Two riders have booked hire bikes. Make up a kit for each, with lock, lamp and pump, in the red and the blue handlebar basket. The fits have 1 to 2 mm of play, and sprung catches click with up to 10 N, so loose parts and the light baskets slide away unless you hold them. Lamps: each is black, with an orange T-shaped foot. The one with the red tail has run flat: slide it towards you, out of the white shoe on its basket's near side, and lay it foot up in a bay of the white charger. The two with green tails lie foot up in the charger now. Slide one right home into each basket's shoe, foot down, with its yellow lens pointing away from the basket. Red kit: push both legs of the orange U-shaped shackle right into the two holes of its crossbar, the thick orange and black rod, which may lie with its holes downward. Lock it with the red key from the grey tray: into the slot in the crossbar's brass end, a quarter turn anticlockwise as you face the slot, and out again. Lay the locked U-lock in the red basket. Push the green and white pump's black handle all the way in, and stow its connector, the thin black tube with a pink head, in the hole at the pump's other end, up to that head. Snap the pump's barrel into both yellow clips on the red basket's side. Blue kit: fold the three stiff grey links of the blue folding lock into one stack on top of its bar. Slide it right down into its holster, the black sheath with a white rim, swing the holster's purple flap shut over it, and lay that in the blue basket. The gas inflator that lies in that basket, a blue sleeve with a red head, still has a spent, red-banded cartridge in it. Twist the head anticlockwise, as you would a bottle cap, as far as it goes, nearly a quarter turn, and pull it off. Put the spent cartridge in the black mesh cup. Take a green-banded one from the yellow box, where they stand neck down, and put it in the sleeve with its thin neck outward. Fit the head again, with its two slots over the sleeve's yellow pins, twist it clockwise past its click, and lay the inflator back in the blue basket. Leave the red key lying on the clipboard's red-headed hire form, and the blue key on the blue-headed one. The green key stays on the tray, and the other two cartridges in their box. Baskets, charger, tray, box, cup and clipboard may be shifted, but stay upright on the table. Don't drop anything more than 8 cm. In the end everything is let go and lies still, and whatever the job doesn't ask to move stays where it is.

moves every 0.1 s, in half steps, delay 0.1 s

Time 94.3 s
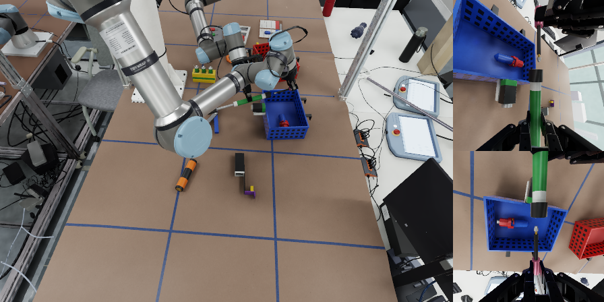C555 R572703481536589527475482595016 L526713468527565429502426433023

R504500498
R504500498
R504500498
hold
R503498500
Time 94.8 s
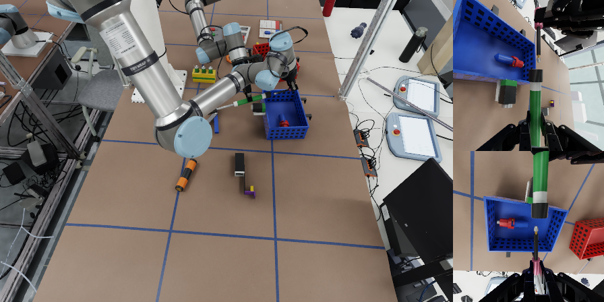C555 R573704481536589527475482595016 L526713469528565429502426433023

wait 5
R493504502
R485506503500504500490
R482508503
R476512504
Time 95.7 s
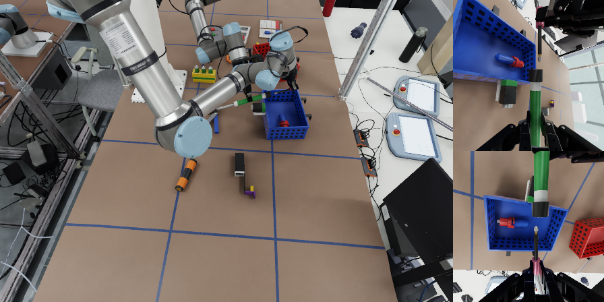C555 R572703481537589527475482595016 L526713469528565429502426433023

R475512503500504503490
R476510501
R474510500
R476508499
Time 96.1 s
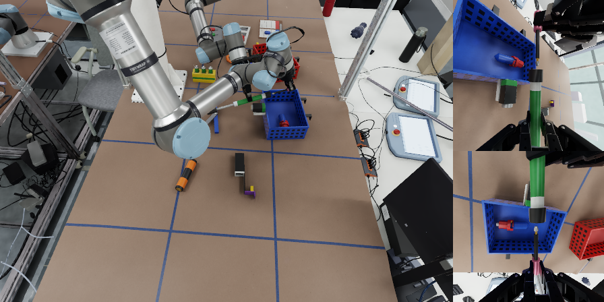C555 R570704481536589526477482595016 L526713469528565429502426433023

R477508497
R477508497
R477508497
R474508494
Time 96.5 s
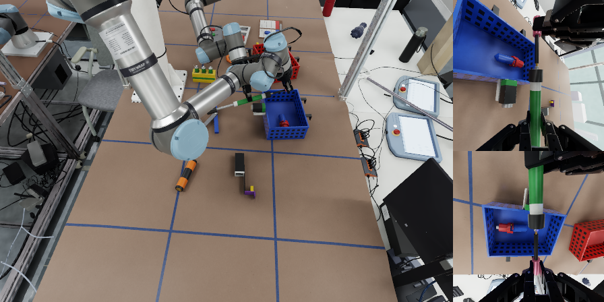C555 R567705481536589526477481596016 L525713469528565429502426433023

R471508495
R469508494
R467508494
R467508494
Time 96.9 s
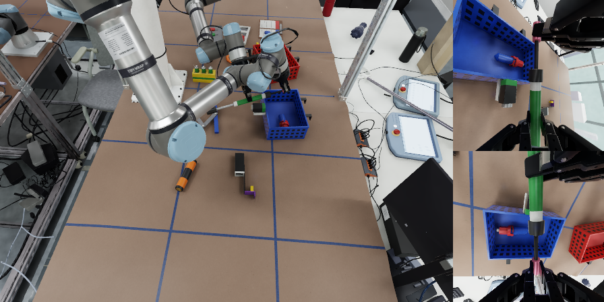C555 R564705480536589526477481596016 L525713469527565429502426433022

R467508494
R467508494
R465510493
R465510493
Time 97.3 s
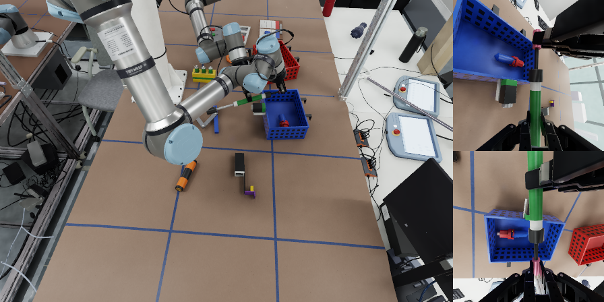C555 R561706479536589526477481596016 L525713469527565429502426433022

R465510493
R465508493
R467508494
R467508494
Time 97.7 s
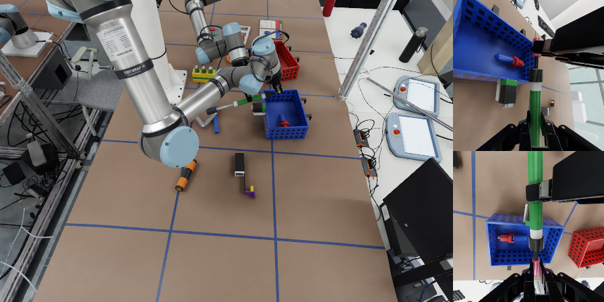C555 R557707479536589526477481596016 L525713469527565429502426433022

R467508494
R467508494
R465508493
R474508494
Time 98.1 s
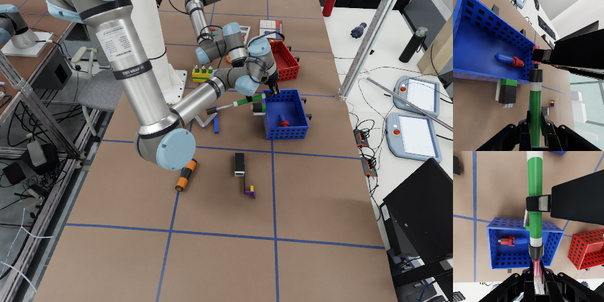C555 R553707478536589526477481596016 L525713469527565429502426433022

R480506497
R487504497
R493504499
R493504499
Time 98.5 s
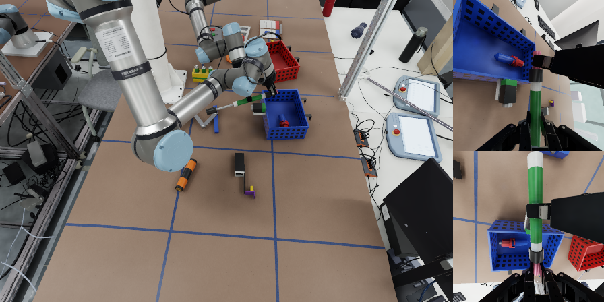C555 R552707477537589526477482596016 L525713469527565429502426433022

R494504501
R494506501
R494506501
R497502500500500500520
R500498500500500500520
R500498500500500500520
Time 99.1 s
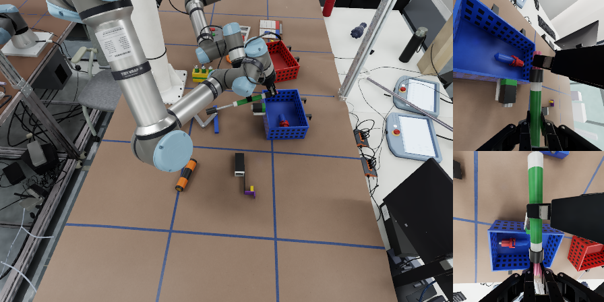C555 R552707477537589526477482596016 L525713469527565429502426433022

R500500500500500500520
R489472491500500500516 L514498537493490509490
R477446484 L527496572487478520490
R461420466501494496500 L544492624475464534490
